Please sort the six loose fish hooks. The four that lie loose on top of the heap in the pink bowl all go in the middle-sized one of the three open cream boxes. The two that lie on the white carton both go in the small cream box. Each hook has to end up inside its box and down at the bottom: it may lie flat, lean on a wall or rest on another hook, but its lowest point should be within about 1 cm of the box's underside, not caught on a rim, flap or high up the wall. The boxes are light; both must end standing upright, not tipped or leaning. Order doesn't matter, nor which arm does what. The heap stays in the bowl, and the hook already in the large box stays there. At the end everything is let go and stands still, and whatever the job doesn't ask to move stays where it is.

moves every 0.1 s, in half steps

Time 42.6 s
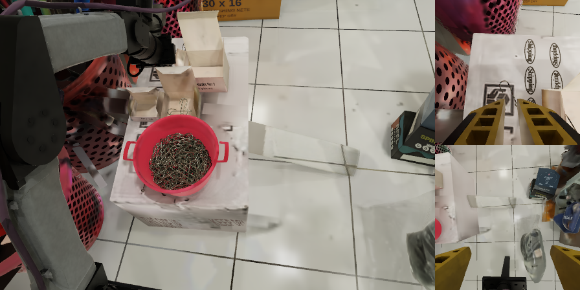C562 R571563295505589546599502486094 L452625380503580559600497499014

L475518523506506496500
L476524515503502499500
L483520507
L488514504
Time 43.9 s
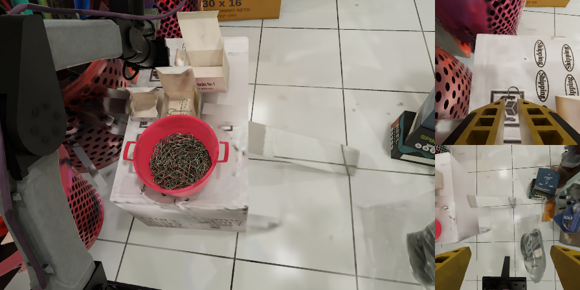C562 R571563295505589546599502486094 L448628382504579561600497498014

hold
L499508502497502501500
L499516504496502505500
L497530509493502508500
L494534517492504510500
L497522522495502509500
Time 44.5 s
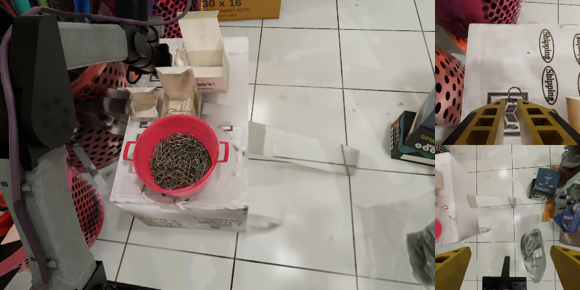C562 R571563295505589546599502486094 L448635383504582557600498496014

L498510520497502508500
L496502511498500506500
L496500507498498506500
L497502501496498505500
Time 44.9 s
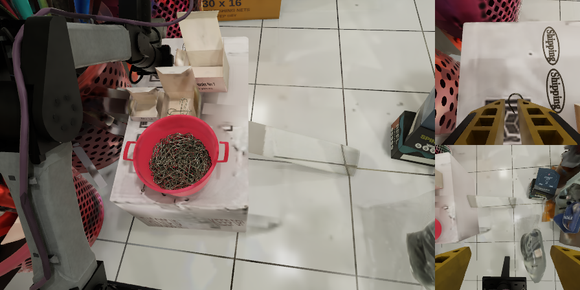C562 R571563295505589546599502486094 L448637384504582557600499494014

L496508499494498504500
L495512496492498504500
L496518494492498506500
L497526491490498505500
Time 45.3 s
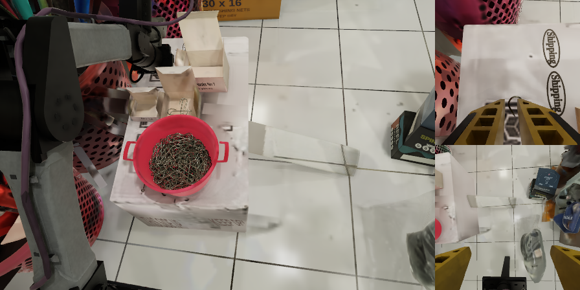C562 R571563295505589546599502486094 L448637385503582557600500494014

L496532486488498504500
L494532485488498504500
L494532485488498504500
L495532484488498504486
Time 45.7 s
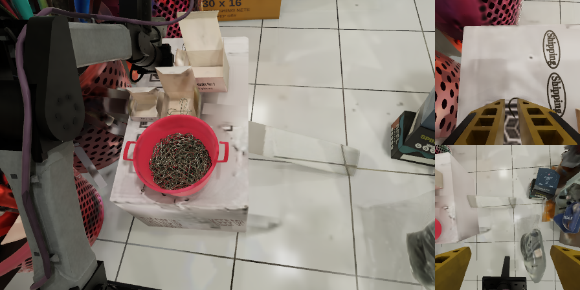C562 R571563295505589546599502486094 L448637385503582557600500495009

L497530484488498504486
L499532483486498504500
L499534483487498502500
L498514487491498501500
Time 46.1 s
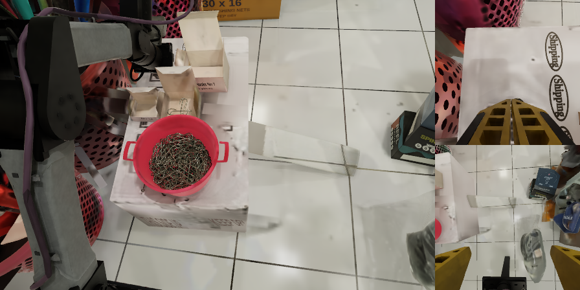C562 R571563295505589546599502486094 L448637386502582557600501495000

L497492489497498501500
L498470487
L497450484499496502500
L495438484501494503500
L495428484503492503500
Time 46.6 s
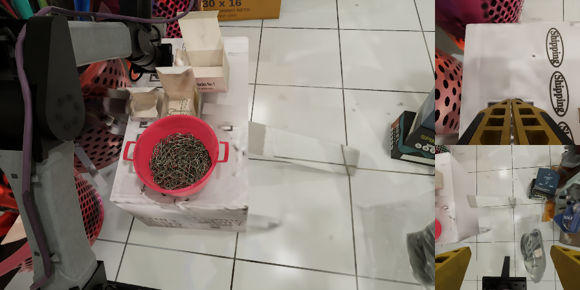C562 R571563295505589546599502486094 L447637385502583556600501495000

L495416490509490503500
L499404496516488503500
L503398497518486502500
L505396497518486502500
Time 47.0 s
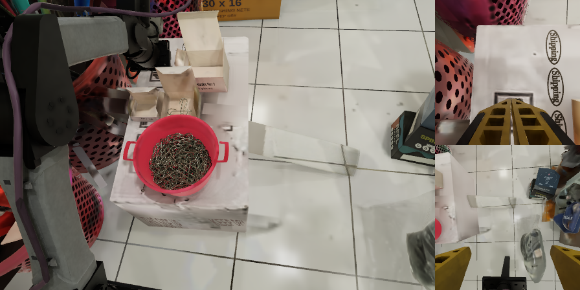C562 R571563295505589546599502486094 L446632383498583555600504499000

L504394495518482502500
L501392490518478504500
L501384484520470504500
L503378478523464506500
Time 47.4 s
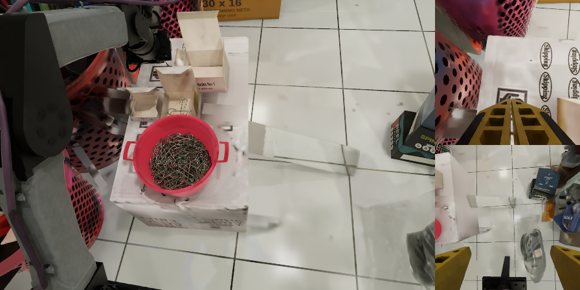C562 R571563295505589546599502486094 L447623381491581558600506507000

L501378466525454508500
L496382456525444508500
L500392430523426506500
L503402408523412506500
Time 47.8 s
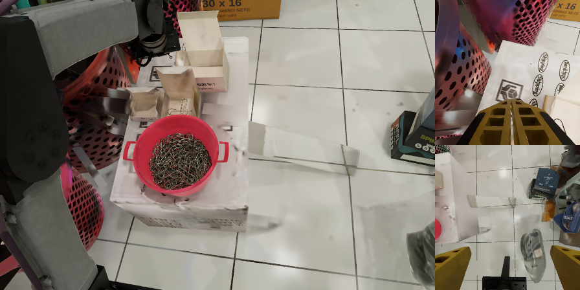C562 R571563295505589546599502486094 L451613375473577559595509531000

L506422399518414502500
L502438399515422499500
L492438396513416487500
L490432389511410478500
